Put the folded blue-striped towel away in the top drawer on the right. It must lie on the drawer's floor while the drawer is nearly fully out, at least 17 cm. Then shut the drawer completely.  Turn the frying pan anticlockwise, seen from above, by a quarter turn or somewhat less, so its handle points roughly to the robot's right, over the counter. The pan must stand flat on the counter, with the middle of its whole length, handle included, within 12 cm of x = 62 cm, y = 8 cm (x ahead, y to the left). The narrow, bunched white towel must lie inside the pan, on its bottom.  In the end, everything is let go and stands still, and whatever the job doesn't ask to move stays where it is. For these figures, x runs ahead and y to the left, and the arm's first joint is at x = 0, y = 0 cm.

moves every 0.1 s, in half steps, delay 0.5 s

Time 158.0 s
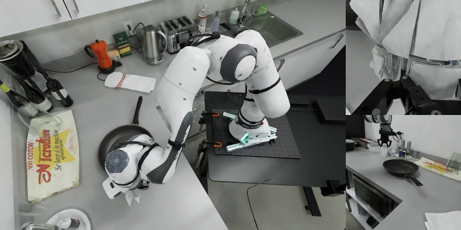C556 R456718307500600501599500487045e535591370

R442510603
R441522601
R451546585
R460566567
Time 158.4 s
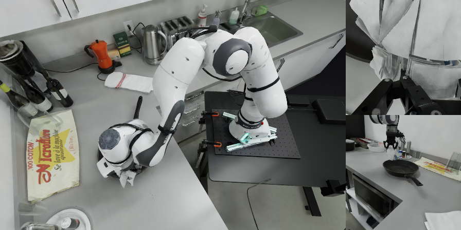C556 R448719323500600501599500487045e534591376

R471584541
R479594521
R486588507
R487578502
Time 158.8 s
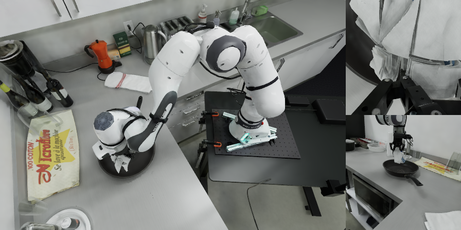C556 R439720340500600501599500487045e531594381

R488562499
R488552499
R488538499504498504490
R489530501504500504490
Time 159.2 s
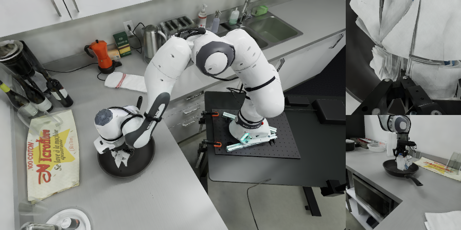C556 R437733345502600499599498486045e527601384

R489518501
R490510503
R490504503
R493502504
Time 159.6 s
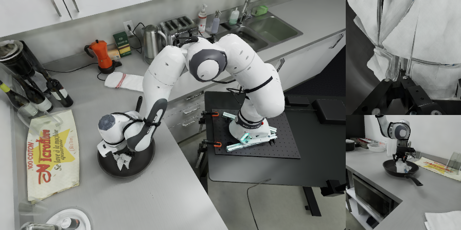C556 R437742345502600498599498487045e523606384

R495504503
R496504502
R498502501
R498502501
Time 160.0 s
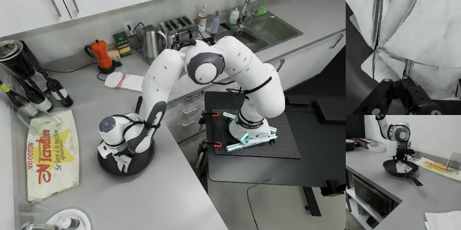C556 R436744345502600498599498487045e522608383

hold
hold
hold
hold
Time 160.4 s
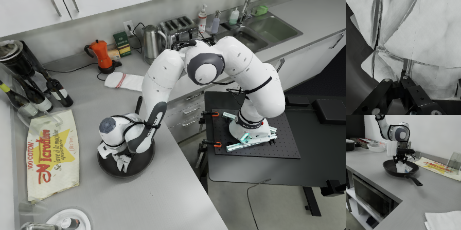C556 R436744345500600500599500487045e522608383

R500500500500500500523
R500500500500500500523
R500498500500500500523
R500496500500500500516
R500490500500500500508
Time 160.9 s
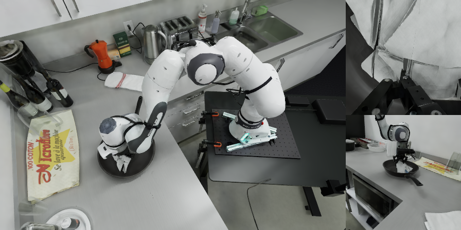C556 R436744345500600500599500486045e522608383

R500484500
R502460499
R504436498
R506400499
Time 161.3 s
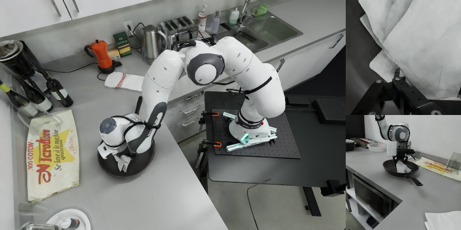C556 R436744345500600500599500486068e522608383

R512370501
R529344513
R544332521499500494500
R575334543498498492509
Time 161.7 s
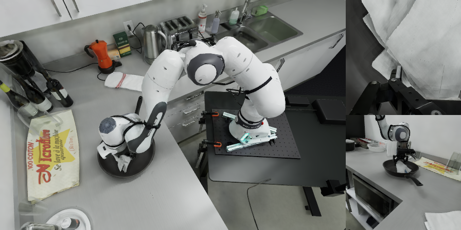C556 R434743345499600500599501486068e523607383

R599340560498498492509
R611360570498496492513
R616378572500496491505
R606410556501496493506
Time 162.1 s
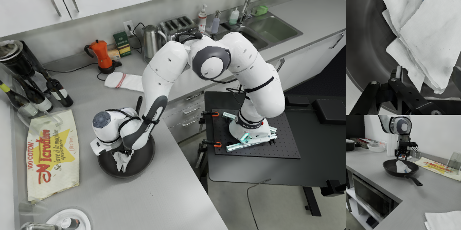C556 R431725345497600501599503486068e528599384

R592436541501496493500
R575464521501496493500
R561480510498496492500
R549490504498496492500
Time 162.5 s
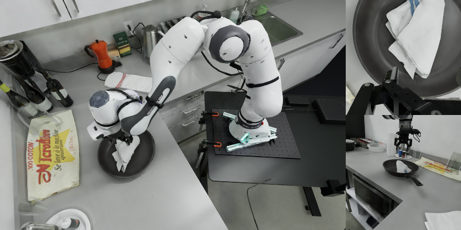C556 R437705353497600500599503485084e539586387

R541492502496496493500
R538490501496496493500
R537490502497498495500
R530488503
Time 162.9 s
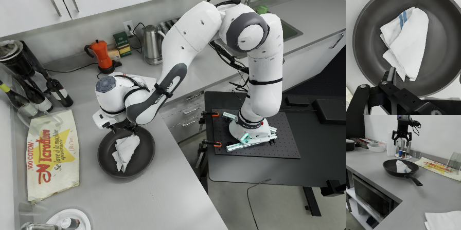C556 R444698357497600501599503485085e547579387

R524490504
R514492502
R506498499
R500500500
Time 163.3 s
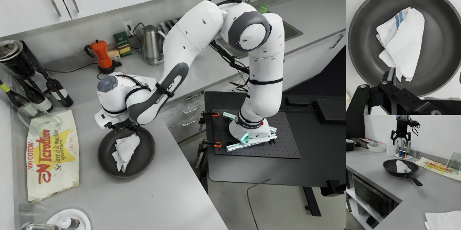C556 R446698357499600500599501486085e549577387

R496504500
R493504499
R493504499
R493504499
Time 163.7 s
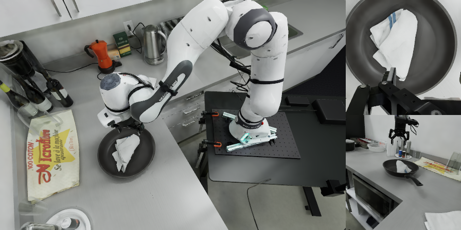C556 R449696358500600500599500487085e551576387

R494504496
R494504496
R494504496
R494504496
R494504496
R492502497
R492500497
R493500499
R495500498
hold
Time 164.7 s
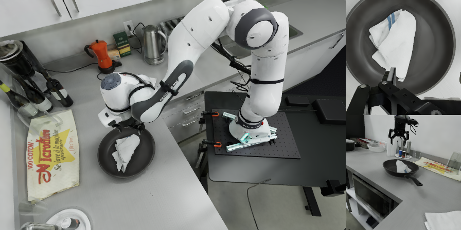C556 R450696358500600500599500487085e551576387

hold
hold
hold
hold
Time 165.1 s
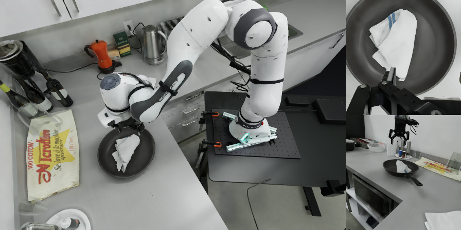C556 R449697358500600500599500486085e551576387

hold
hold
hold
hold
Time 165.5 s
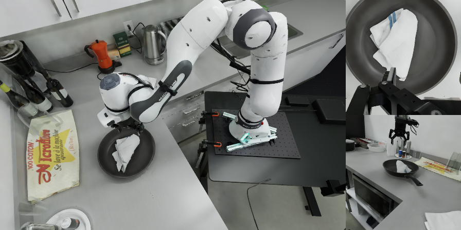C556 R449697358500600499599500486085e551576387

hold
hold
hold
hold
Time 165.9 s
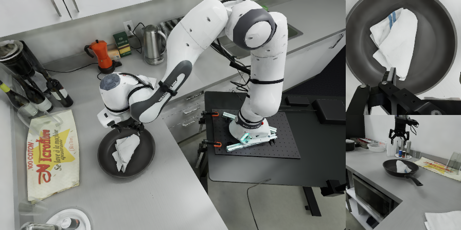C556 R449697357500600499599500487085e551576387

hold
hold
hold
hold
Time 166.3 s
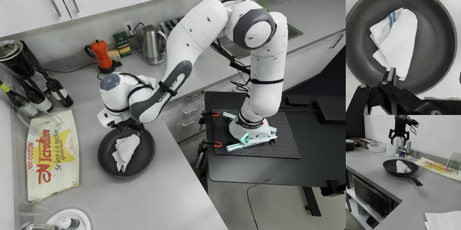C556 R449697357500600499599500487085e551576387

done
